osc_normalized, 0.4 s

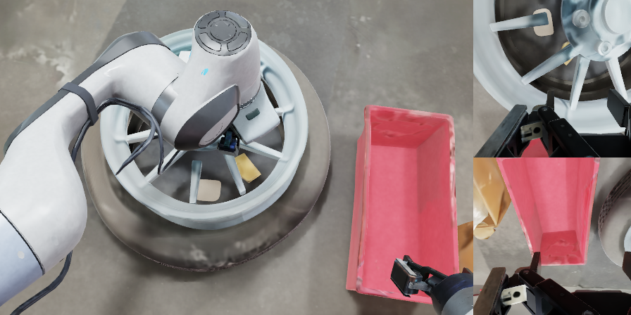R 349 -360 402, 47 1 -88, 0 100 1, 88. L 537 -5 328, 5 -4 -100, 100 1 5, 60. Camera 200 -78 1163, 32 7 -94, 22 -98 0

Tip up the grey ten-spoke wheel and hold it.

[0.000, 0.000, 0.000, 0.000, 0.000, 0.000, -1.00, 0.076, -0.143, -0.586, 0.039, 0.027, -0.152, -0.36]
